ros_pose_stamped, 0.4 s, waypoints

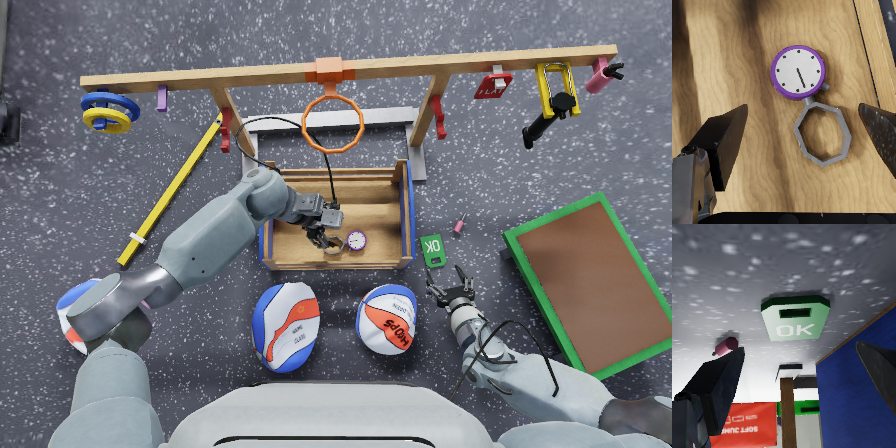R 316 -274 49, 75 14 -64, -18 98 0, 74. L 407 -8 92, -8 -51 -86, -99 17 -1, 71. Camera 155 -8 1213, 24 1 -97, 0 -100 -1
right_pose: {position: {x: 0.3156, y: -0.2735, z: 0.0491}, orientation: {x: -0.082, y: 0.903, z: 0.038, w: 0.420}}
right_gripper: {position: 0.0740}
left_pose: {position: {x: 0.4071, y: -0.0080, z: 0.0917}, orientation: {x: 0.620, y: -0.737, z: 0.177, w: 0.201}}
left_gripper: {position: 0.0709}

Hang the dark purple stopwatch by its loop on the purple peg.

right_pose: {position: {x: 0.3156, y: -0.2737, z: 0.0490}, orientation: {x: -0.082, y: 0.903, z: 0.038, w: 0.420}}
right_gripper: {position: 0.0743}
left_pose: {position: {x: 0.4004, y: -0.0499, z: 0.0259}, orientation: {x: 0.623, y: -0.739, z: 0.168, w: 0.195}}
left_gripper: {position: 0.0718}
